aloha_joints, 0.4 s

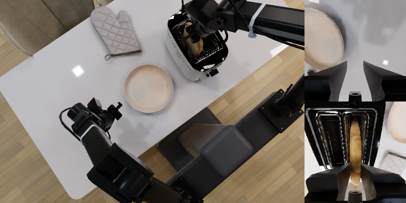R joints 12 109 78 -43 8 21, 406 -182 237, 25 -5 -97, 17 98 -1, 15. L joints 8 127 77 -41 24 7, 374 250 122, 0 -35 -94, -5 94 -35, 31. Camera 262 149 977, 7 -6 -100, -65 -76 0
[0.141, 2.210, 1.350, -0.717, 0.415, 0.128, 0.37, 0.215, 1.900, 1.364, -0.746, 0.134, 0.362, 0.18]

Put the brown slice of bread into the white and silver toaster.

[0.141, 2.210, 1.350, -0.717, 0.415, 0.128, 0.38, 0.211, 1.938, 1.302, -0.640, 0.129, 0.358, 0.00]
